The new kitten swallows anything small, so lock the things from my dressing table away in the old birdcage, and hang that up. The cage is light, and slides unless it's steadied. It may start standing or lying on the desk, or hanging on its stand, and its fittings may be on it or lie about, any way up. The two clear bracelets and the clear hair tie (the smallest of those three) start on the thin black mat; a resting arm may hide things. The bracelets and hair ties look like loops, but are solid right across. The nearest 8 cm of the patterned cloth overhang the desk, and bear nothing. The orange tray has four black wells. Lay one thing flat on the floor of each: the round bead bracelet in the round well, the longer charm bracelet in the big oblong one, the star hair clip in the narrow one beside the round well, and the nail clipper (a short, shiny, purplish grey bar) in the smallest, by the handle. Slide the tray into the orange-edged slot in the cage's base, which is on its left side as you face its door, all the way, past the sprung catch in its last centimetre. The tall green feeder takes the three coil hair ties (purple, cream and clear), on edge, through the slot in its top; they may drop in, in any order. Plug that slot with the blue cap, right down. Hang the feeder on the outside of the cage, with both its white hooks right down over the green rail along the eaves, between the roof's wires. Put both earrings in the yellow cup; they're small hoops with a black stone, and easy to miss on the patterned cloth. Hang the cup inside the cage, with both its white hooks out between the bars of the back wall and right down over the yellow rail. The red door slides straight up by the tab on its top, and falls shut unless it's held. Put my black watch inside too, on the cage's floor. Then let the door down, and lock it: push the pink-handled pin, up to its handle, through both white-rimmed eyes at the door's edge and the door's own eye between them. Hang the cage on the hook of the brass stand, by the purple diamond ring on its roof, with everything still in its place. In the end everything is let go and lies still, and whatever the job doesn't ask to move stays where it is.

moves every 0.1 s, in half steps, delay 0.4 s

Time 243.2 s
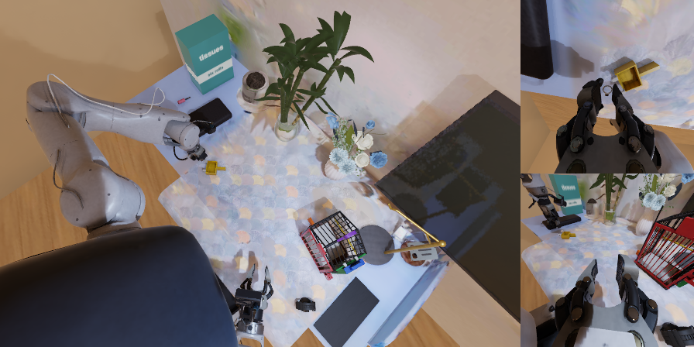C568 R501712259518508598598493483034e501672126 L437740363505600508584500446014e376629344

L518498495501502498490
L515498496
L515498496
L515498496
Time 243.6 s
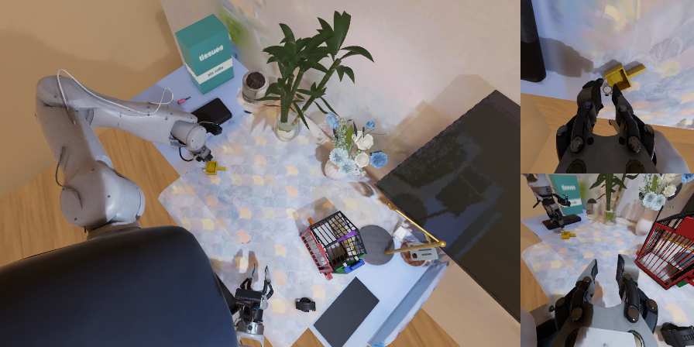C568 R501712259518508598598493483034e501672126 L442739362505600508584500445014e380628346

L512498496
L507500497
hold
hold
